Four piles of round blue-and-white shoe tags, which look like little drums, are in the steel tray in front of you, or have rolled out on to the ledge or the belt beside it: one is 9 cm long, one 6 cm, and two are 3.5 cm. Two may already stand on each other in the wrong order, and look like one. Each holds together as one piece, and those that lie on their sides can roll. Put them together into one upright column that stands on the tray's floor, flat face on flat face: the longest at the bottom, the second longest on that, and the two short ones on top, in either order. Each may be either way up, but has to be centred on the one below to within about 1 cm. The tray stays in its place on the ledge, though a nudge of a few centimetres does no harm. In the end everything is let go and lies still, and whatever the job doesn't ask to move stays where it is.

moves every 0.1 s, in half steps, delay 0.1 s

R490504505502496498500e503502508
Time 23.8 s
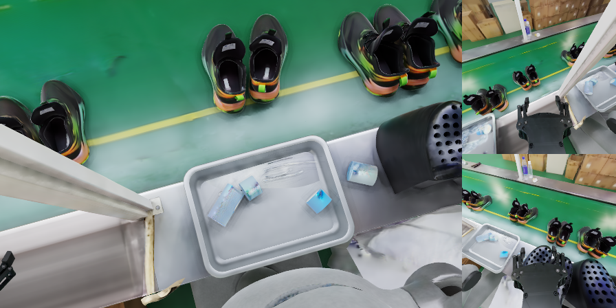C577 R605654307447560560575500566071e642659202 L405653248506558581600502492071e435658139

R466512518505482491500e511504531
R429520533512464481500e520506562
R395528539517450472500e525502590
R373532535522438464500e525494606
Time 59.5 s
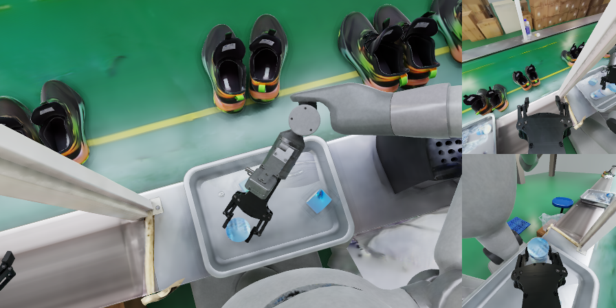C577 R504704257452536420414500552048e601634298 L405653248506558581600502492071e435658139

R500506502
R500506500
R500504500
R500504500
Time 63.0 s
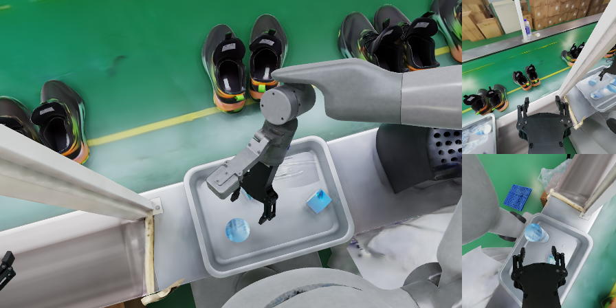C577 R511704270483581443429530563070e594617297 L405653248506558581600502492071e435658139

R507562531536504462500e437504512
R506554536537504466500e437506510
R504544538537506470500e439508508
R502534536536506474500e444508506
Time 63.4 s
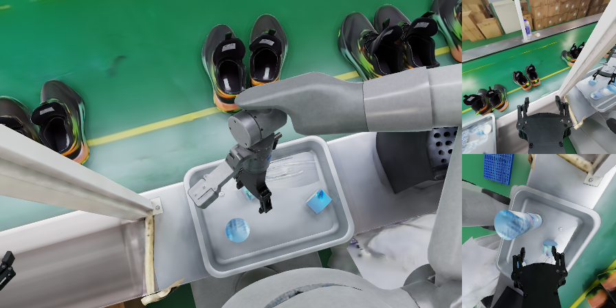C577 R512715277502594465439529574070e583618299 L405653248506558581600502492071e435658139

R497524532532504479500e448508503
R497516528528502483500e458508500
R496510519521502490500e470506501
R497504508512502495500e484504500
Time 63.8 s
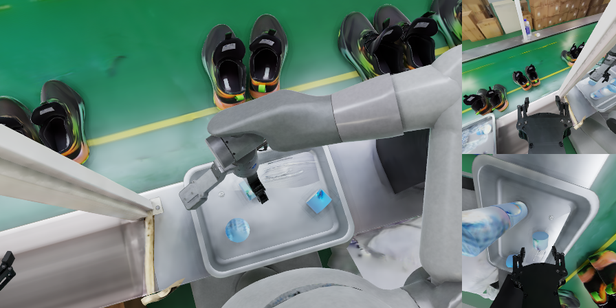C577 R513719284515598487445519581070e574619299 L405653248506558581600502492071e435658139

Re492502501
hold
hold
hold
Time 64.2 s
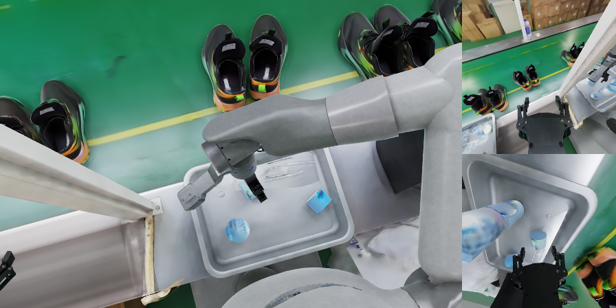C577 R512720285517598490446517582070e572619299 L405653248506558581600502492071e435658139

hold
R498510498
R498518496
R500520496
R500514498e490490497
R502514500e487484493
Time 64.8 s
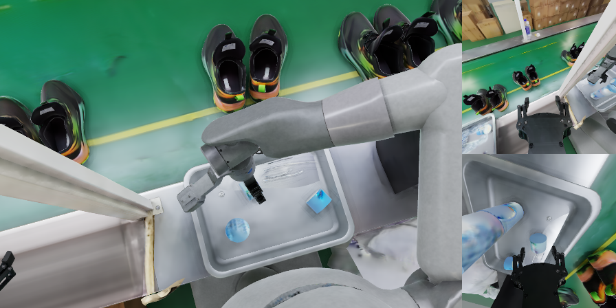C577 R512723284517598490446518582070e571621300 L405653248506558581600502492071e435658139

R502512504
R502512502
R502512498
R504514498e489488495
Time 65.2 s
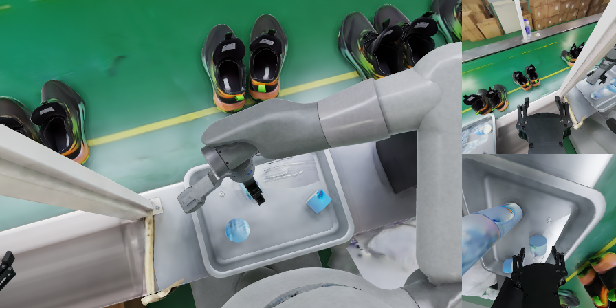C577 R512725284517598490446517582070e569620299 L405653248506558581600502492071e435658139

R504510500e487482493
R503506506
R502506504
R502508500
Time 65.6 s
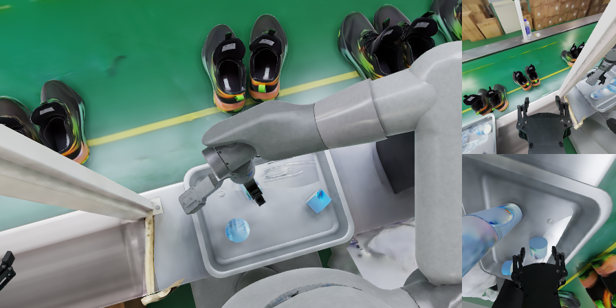C577 R512727284517598490446517582070e567618298 L405653248506558581600502492071e435658139

R502508498e491488495
R502508500e489484493
R503504506
R502504504
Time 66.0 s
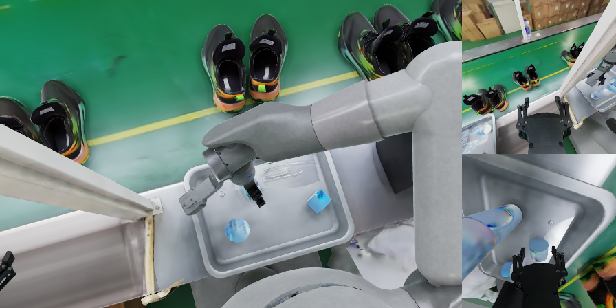C577 R512728283517598490446518582070e566617298 L405653248506558581600502492071e435658139

R502506500
R502506500
R504508498e491492495
R502508500e491490495
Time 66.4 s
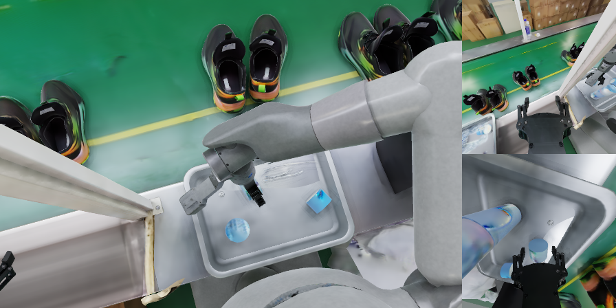C577 R512729283517598490446518582070e566618298 L405653248506558581600502492071e435658139

R502504504
R502504502
R502506500
R502506500
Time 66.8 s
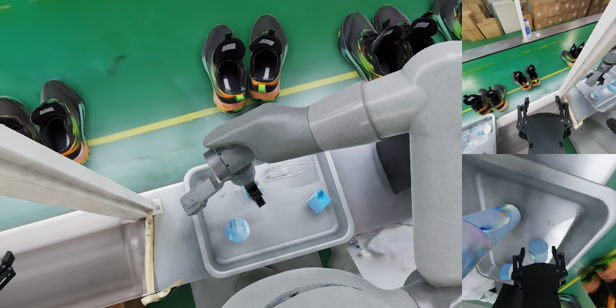C577 R512730283517598490446517582070e565617297 L405653248506558581600502492071e435658139

R502504500
hold
hold
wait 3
R500500500500500500462
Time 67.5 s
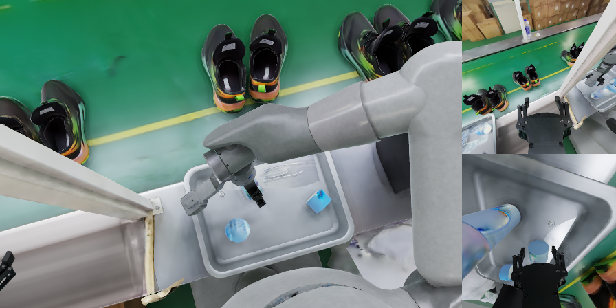C577 R513731283517598490446517582070e565617297 L405653248506558581600502492071e435658139

R500500500500500500462
R500500500500500500473
R500500500500500500484
R500500500500500500484
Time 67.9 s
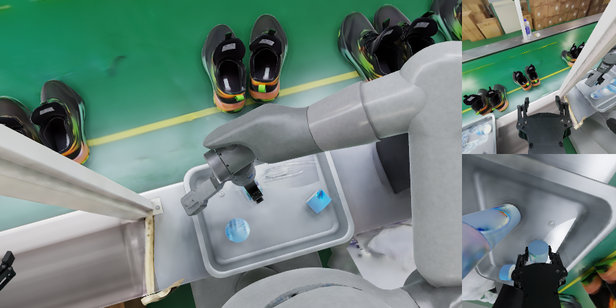C577 R513731283517598490446517582049e565617297 L405653248506558581600502492071e435658139

R500500500500500500484
R500482502
R498464502
R494432505487500509490
R494408503476500517490
R495400511474500521490
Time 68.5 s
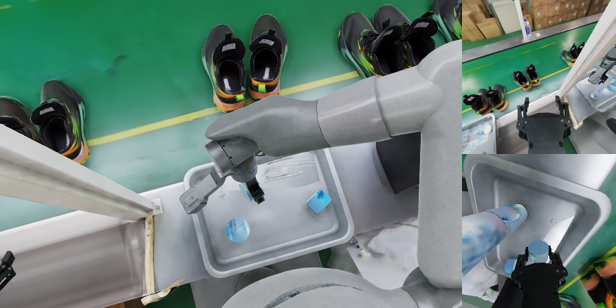C577 R513722282514597482445522580049e569612296 L405653248506558581600502492071e435658139

R495400509472500521490
R497400508472500519490
R495400509472500519490
R495402507472500521490
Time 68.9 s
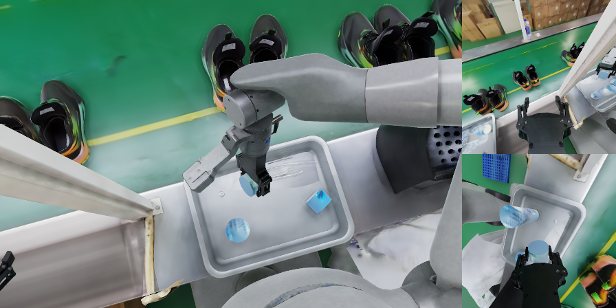C577 R512702282502592461440532573049e582606294 L405653248506558581600502492071e435658139

R495402507472500521490
R496442504483500512490e515484488
R497482506e499482490
R502498504
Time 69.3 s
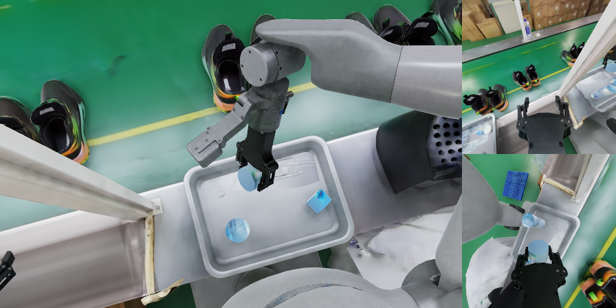C577 R512687283492584447436537568049e588605293 L405653248506558581600502492071e435658139

hold
hold
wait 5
R489504473489496511490e507512505
R467502413463488534490e518540518
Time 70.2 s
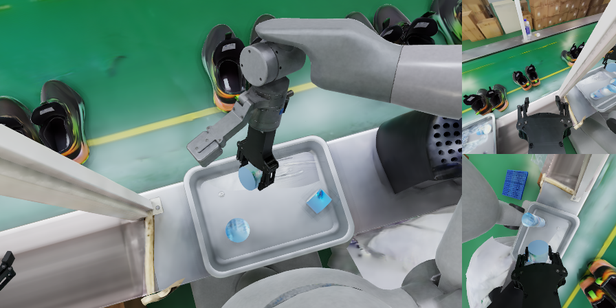C577 R511687281490583445434536566049e589606293 L405653248506558581600502492071e435658139

R453490372445486552490e527564527
R462482397452492543490e522558522
R485490455478498518490e511528509
R497500490494500505490
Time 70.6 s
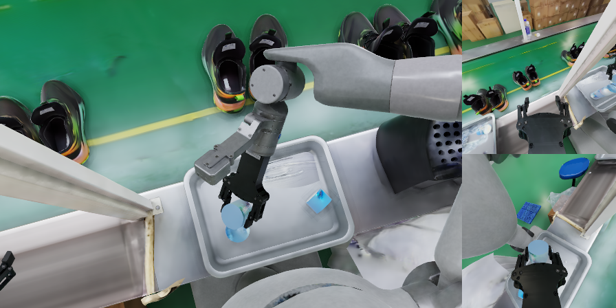C577 R504684263475559423421534551049e592613296 L405653248506558581600502492071e435658139

hold
hold
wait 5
R500500498498500502490e502502500
R497506494495500509490e506514503
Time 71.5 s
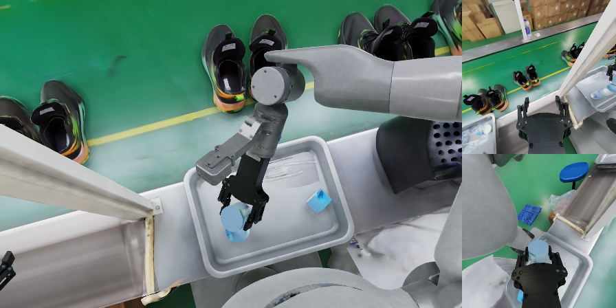C577 R503684262474558422420533551049e592615296 L405653248506558581600502492071e435658139

R495514492488500519490e511532509
R497518488483498528490e515546511
R497522488479500532490e517556512
R499524486477504534490e521562510
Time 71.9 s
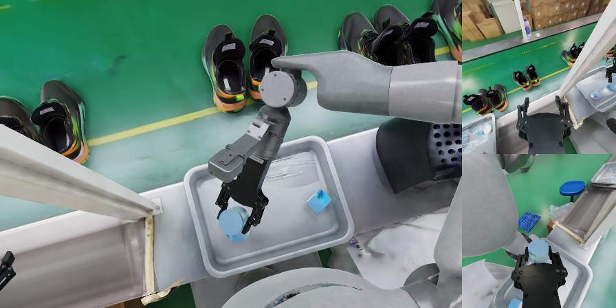C577 R502686260467546417415523547049e594621298 L405653248506558581600502492071e435658139

R503524486477506534490e525566506
R507520487477508534490e524564502
R507518489479508532490e522558500
R509516491483508528490e520550496
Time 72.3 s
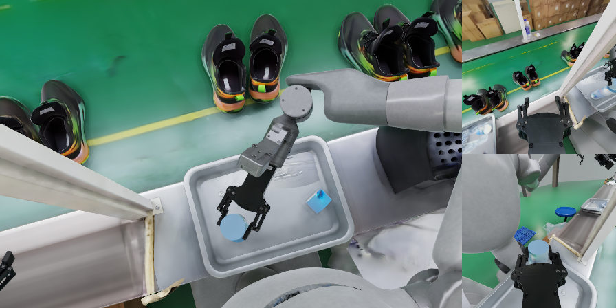C577 R502690257453519414413506548049e599634299 L405653248506558581600502492071e435658139

R509512491488508521490e518538496
R508510495493506511490e512522497
R504504498e504510498
hold
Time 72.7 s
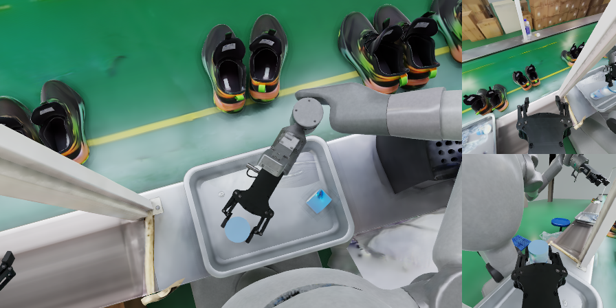C577 R503691256449509415414500552049e602640298 L405653248506558581600502492071e435658139

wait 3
R500504500
R500506500
R500506500
R500506500
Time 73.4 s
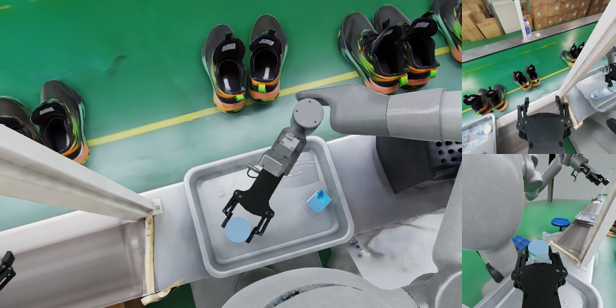C577 R504692256448509415414500552049e602641298 L405653248506558581600502492071e435658139

R500506500
R500506500
R500506498
R500508498
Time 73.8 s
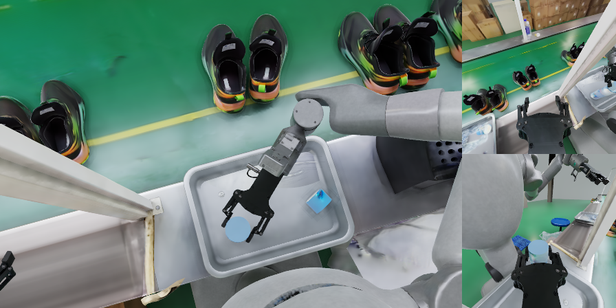C577 R504693256448509415414500552049e601641298 L405653248506558581600502492071e435658139

R500508500
R500508500
R500506498
R500500500
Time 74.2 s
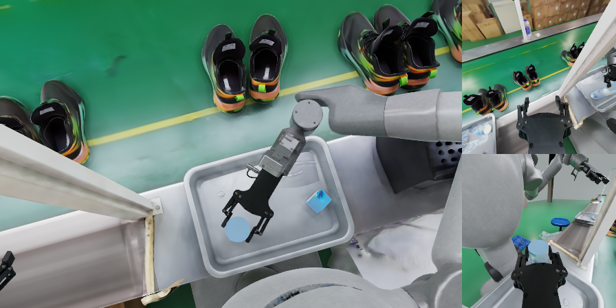C577 R503694256448509415414500552049e601642299 L405653248506558581600502492071e435658139

hold
hold
hold
R500500500500500500523
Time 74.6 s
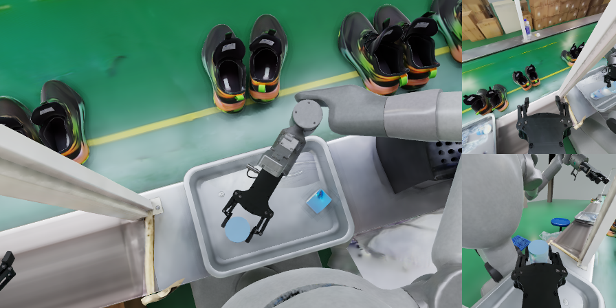C577 R503694257448509415414500552049e601642299 L405653248506558581600502492071e435658139

R500500500500500500523
R500500500500500500518
hold
hold
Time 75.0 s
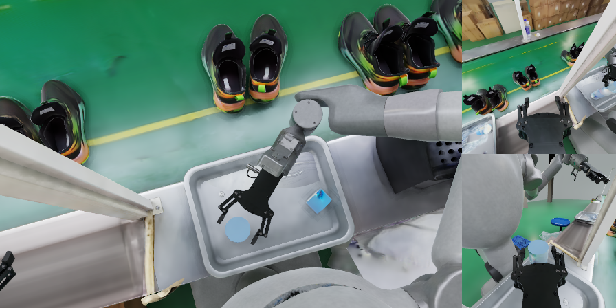C577 R504694257448509415414500552070e601641299 L405653248506558581600502492071e435658139

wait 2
R500482500
R502464500
R527442509512488499500
R550428519522476496500
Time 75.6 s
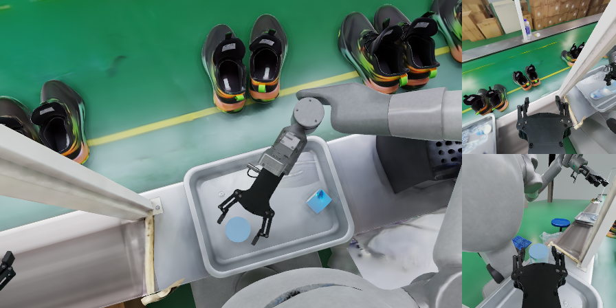C577 R505689256450510414413500550070e602639298 L405653248506558581600502492071e435658139

R530450519516486498500
R507484507506498499500
R502500500
hold
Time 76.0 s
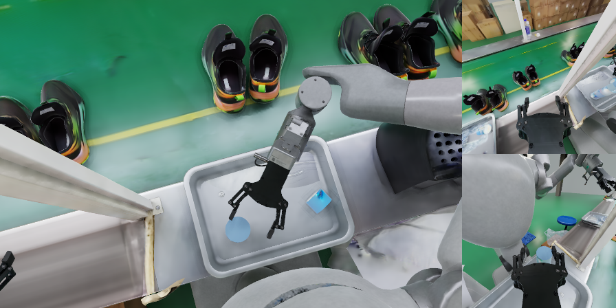C577 R510682259458518411409498542070e605631297 L405653248506558581600502492071e435658139

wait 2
R506500497506496501500e500494498
R525504491521486506500e502472496
R549508489539474508500e505444487
R568512493555464509500e508424479
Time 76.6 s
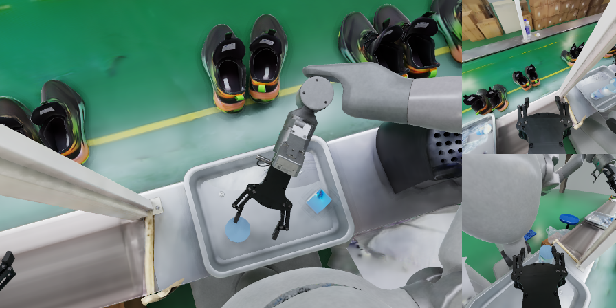C577 R514683258464527411407492535070e605627296 L405653248506558581600502492071e435658139

R579512504561458510500e511414469
R584510516561456508500e514414462
R581510524555460505500e516424458
R565504524543468504500e514440462
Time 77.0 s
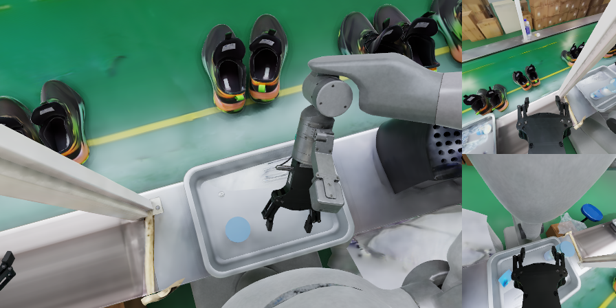C577 R533687260490565425403478494070e608611289 L405653248506558581600502492071e435658139

R540500516526480501500e510462475
R515498507510492501500e503484490
hold
hold
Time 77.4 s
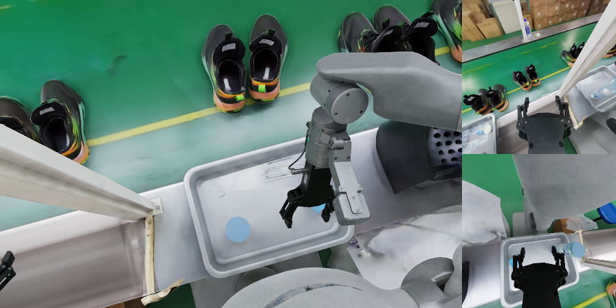C577 R538687262495574432404479483070e609605285 L405653248506558581600502492071e435658139

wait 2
R504508500504496496500e494498503
R516528498511490489500e483496508
R532552499520482480500e467496513
R542568502527474473500e452496521
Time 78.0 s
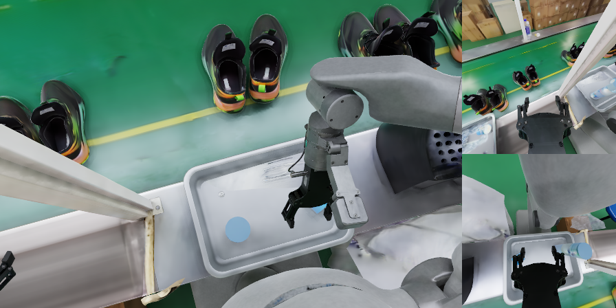C577 R540691263503578437404486478070e606604286 L405653248506558581600502492071e435658139

R547576507533466471500e440498524
R546576516538460474500e432502525
R537572524538456480500e430504523
R523562528539456484500e428508521
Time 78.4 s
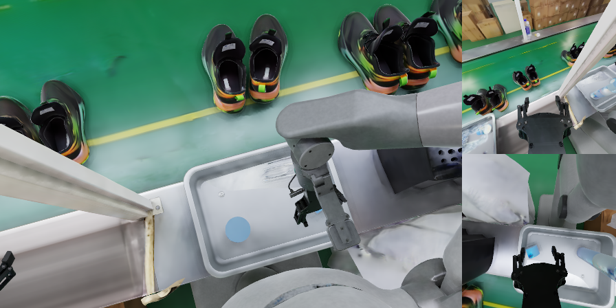C577 R551709269534589470414516451070e593604291 L405653248506558581600502492071e435658139

R507552525535458490500e431510517
R496540520528462497500e443510512
R489530513518472502500e459508508
R490518505510482501500e474506505
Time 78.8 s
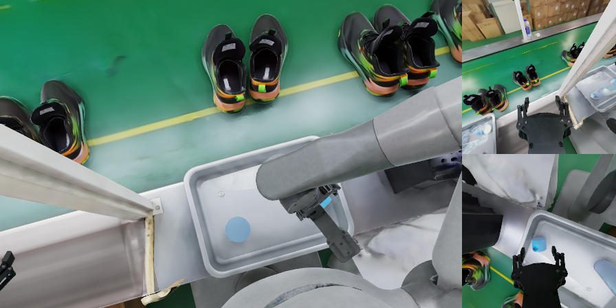C577 R551717274541591498429531437070e583605293 L405653248506558581600502492071e435658139

R496506498504492500500e488504503
hold
hold
hold
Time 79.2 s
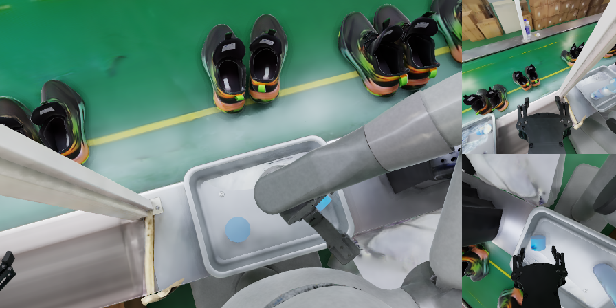C577 R550718274541591504432533434070e580606294 L405653248506558581600502492071e435658139

hold
R502510502500500500492
R503520506500500500492
R505524506498500500495e473486493
R504516504e471476487
R507510511
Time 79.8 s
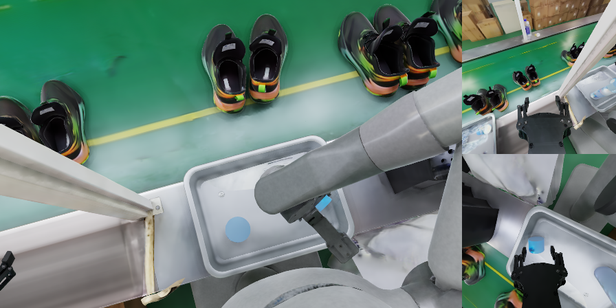C577 R550722274540592502432531434063e578606294 L405653248506558581600502492071e435658139

R505514508
R504516504
R504514504e488500499
R502512504e488500499
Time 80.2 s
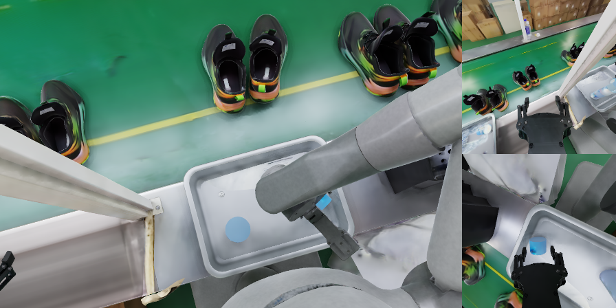C577 R551725276540592503432532434063e576605294 L405653248506558581600502492071e435658139

R503506506
R502508504
R502510502
R502510502
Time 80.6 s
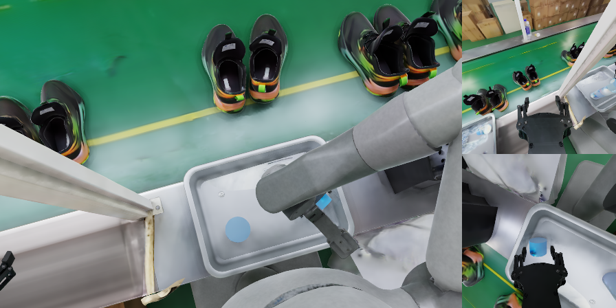C577 R551726276540591503432532434063e574606294 L405653248506558581600502492071e435658139

R502508502
R502508502
R502508502
R502508502
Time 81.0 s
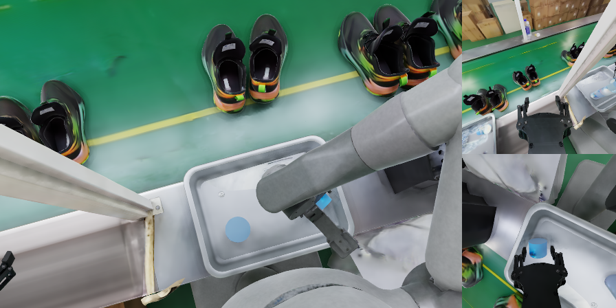C577 R552728277540591503432532434063e574607294 L405653248506558581600502492071e435658139

R502506502
R502506502
R502506504
R502506502
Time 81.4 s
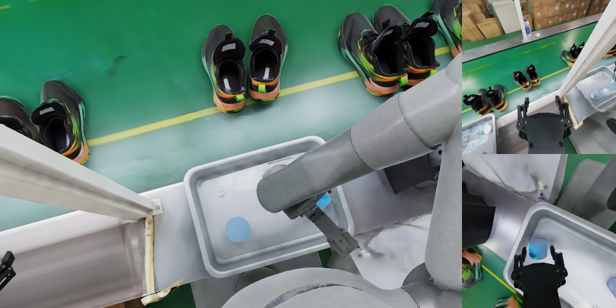C577 R552729277540591503432532434063e574608295 L405653248506558581600502492071e435658139

R502506502e507514507
R502508502e507514507
R500508500
R500506502
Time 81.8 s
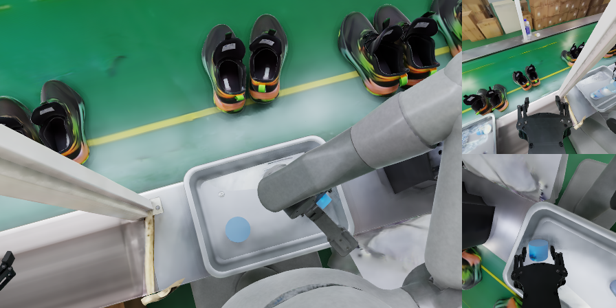C577 R553730277541591503433532434063e575609296 L405653248506558581600502492071e435658139

R500504502
hold
hold
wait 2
R500502500500500500469
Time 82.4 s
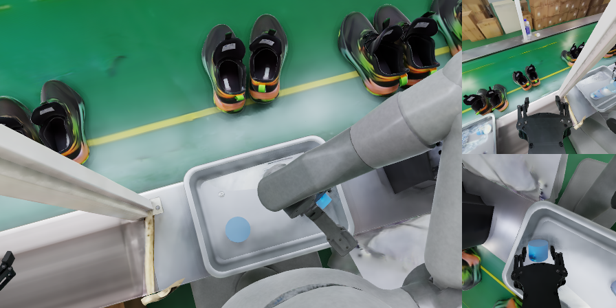C577 R553731277540591503432532434063e575610296 L405653248506558581600502492071e435658139

R500502500500500500469
R500500500500500500479
R500500502500500500484
R500500502500500500484
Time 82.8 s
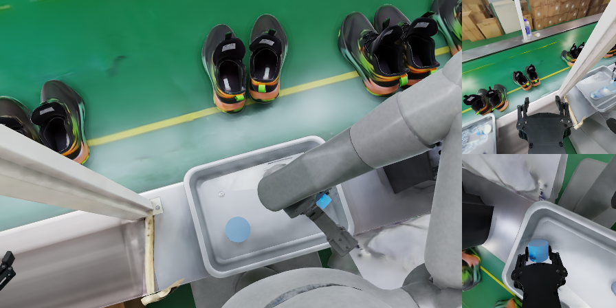C577 R553731277540591503432532434049e575610296 L405653248506558581600502492071e435658139

R500500500500500500484
R498484496
R493468495
R490452497504496516490
R490446499505496532490
R496464496502498522490
